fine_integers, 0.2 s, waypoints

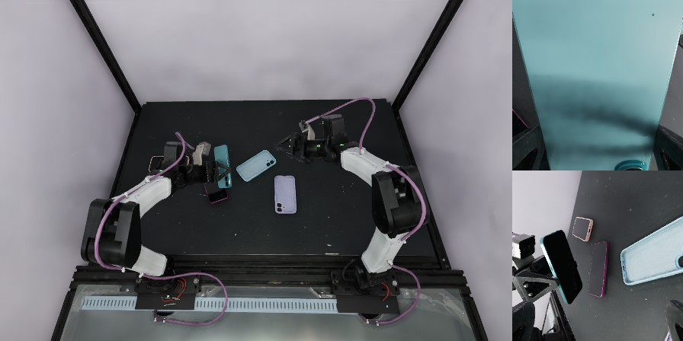R 396 -68 160, 25 88 -40, 27 -46 -85, 93. L 341 151 115, 42 -71 -56, -31 -69 65, 71. Camera -156 -1 940, 52 3 -86, 1 -100 -3
39573,-6757,16021,-20052,-1174,-4304,9314,34052,15098,11527,22436,-1506,6781,7135

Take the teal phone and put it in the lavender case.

40646,-6490,18311,-17960,-2867,-5270,9340,35965,11280,15541,19775,-2969,7693,3019
